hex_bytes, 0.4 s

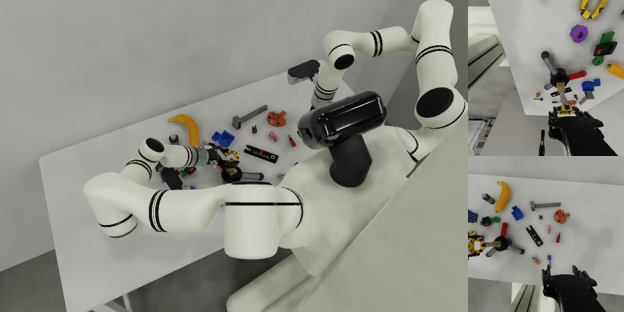R 246 848 666, -3 100 5, 87 0 50, 61. L -13 874 579, 59 68 44, -58 -1 81, 49. Camera 1035, 0 83 56, 100 0 0

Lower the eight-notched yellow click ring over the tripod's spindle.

80080080080080080000081C7FF8158007DD7E9E7C
